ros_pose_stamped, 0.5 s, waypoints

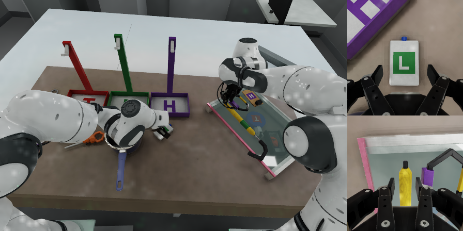R 643 -313 106, -8 -5 -100, 54 -84 0, 38. L 478 36 41, 31 -29 -91, -69 -72 -1, 83. Camera 5 0 851, 57 -2 -82, 4 -100 5
right_pose: {position: {x: 0.6434, y: -0.3131, z: 0.1059}, orientation: {x: 0.959, y: 0.280, z: -0.047, w: 0.013}}
right_gripper: {position: 0.0382}
left_pose: {position: {x: 0.4779, y: 0.0360, z: 0.0415}, orientation: {x: 0.906, y: -0.363, z: 0.201, w: 0.078}}
left_gripper: {position: 0.0825}

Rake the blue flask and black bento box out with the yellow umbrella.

right_pose: {position: {x: 0.6403, y: -0.3120, z: 0.0803}, orientation: {x: 0.959, y: 0.280, z: -0.048, w: 0.013}}
right_gripper: {position: 0.0383}
left_pose: {position: {x: 0.4852, y: 0.0282, z: 0.0126}, orientation: {x: 0.906, y: -0.362, z: 0.202, w: 0.080}}
left_gripper: {position: 0.0822}
